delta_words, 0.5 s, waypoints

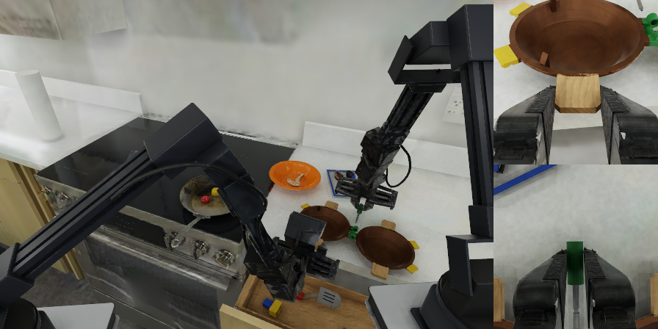R 326 555 633, 25 85 46, 88 0 -48, 13. L 165 554 497, 45 35 82, 88 -1 -48, 34. Camera 596, 0 54 84, 100 0 0

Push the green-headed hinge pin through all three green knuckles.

R close 13 L left 5 down 12 near 3 tipnear 1 tipleft 1 close 34
